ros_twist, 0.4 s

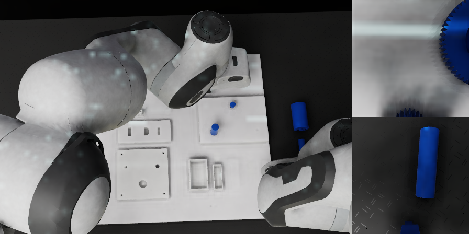R 337 -308 28, 0 0 -100, 6 -100 0, 30. L 548 -105 22, 0 0 -100, 0 -100 0, 21. Camera 147 -23 1006, 32 -2 -95, -6 -100 0

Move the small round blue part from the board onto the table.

right_twist: {linear: {x: 0.000, y: 0.000, z: 0.000}, angular: {x: 0.00, y: 0.00, z: 0.00}}
right_gripper: {position: 0.030}
left_twist: {linear: {x: -0.007, y: 0.058, z: 0.074}, angular: {x: 0.00, y: -0.01, z: 0.00}}
left_gripper: {position: 0.014}
